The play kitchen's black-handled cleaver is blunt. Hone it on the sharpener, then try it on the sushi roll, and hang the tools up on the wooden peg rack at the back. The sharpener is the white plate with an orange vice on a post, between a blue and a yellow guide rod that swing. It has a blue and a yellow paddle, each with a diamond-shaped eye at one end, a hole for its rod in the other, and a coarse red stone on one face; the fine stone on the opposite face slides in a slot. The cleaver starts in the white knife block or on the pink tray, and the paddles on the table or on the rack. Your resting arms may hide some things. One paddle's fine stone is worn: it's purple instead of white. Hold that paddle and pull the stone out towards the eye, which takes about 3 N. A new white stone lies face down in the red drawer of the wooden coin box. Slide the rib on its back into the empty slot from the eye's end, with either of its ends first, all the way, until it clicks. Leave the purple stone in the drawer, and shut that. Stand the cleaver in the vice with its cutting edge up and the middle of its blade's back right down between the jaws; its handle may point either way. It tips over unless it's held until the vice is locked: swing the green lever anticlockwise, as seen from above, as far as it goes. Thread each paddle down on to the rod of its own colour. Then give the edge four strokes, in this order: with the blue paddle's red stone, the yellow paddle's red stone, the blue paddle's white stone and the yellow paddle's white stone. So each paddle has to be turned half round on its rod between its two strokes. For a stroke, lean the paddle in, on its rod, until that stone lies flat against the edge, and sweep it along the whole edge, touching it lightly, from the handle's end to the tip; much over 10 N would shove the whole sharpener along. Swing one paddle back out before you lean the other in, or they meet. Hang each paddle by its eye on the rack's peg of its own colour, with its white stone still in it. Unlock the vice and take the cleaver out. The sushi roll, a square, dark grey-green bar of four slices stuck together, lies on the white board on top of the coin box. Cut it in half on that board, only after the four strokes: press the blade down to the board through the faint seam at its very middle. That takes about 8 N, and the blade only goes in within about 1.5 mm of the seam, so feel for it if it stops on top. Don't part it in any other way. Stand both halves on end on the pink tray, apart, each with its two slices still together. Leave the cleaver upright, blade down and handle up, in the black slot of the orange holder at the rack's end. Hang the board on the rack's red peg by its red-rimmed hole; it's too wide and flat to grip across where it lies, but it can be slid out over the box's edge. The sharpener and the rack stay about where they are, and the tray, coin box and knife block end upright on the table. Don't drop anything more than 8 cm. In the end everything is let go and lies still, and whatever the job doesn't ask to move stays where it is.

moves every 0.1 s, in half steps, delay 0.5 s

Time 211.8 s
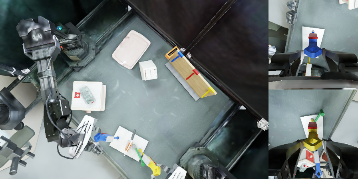C582 R521667189469594516555504583038 L463667223532593483459497409038

R506510503500500497515 L494504500501502501515
R504508502 L496504498
R504506502 L497504500
hold
hold
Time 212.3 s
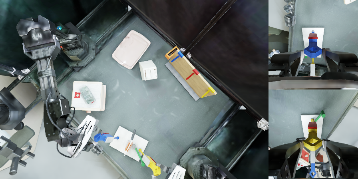C582 R521667189468594516549502587045 L463666223532593482453499412045

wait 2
R500500500486542505500 L500502500487456510500
R500500500471584513500 L500502500474414516500
R499500499464610517500 L500500497466390519500
R497498497463612519500 L499500493463388519500
R496496496463612519500 L497502491463388519500
R493494496464612520500 L500502492463386519500
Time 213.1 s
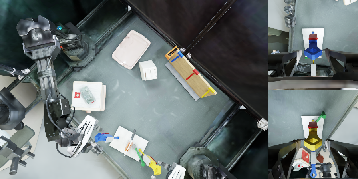C582 R522668189469594516553502585053 L462667223531593483456498410053

R492494494463612522500 L499502490463386519500
R492494494463612522500 L502502490463386519500
R492494494463612522500 L499502490463386519500
R490492496463612522500 L502502490463386519500
R490492496463612522500 L503502492461386520500
